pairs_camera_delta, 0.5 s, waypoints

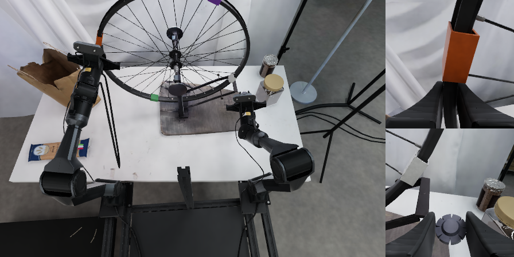R 228 -149 963, 8 -75 65, 98 -7 -21, 28. L -334 -283 779, -7 -81 58, 96 11 27, 13. Camera 1021, -2 -46 -89

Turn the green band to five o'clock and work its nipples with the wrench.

R: position x=-60 y=+12 z=-6 rotation rx=+1.2 ry=+4.3 rz=-7.3 grip=-28 | L: position x=-8 y=+25 z=+50 rotation rx=-1.2 ry=+10.4 rz=-4.9 grip=-4
